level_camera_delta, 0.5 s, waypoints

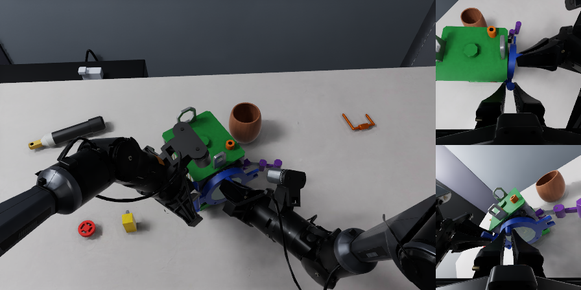R 23 613 347, -66 23 71, 62 70 35, 12. L -49 602 334, 42 86 29, 55 1 -83, 14. Camera 719, 0 81 59, 100 0 0

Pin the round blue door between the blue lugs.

R500500500500501500515 L498510496498501502515
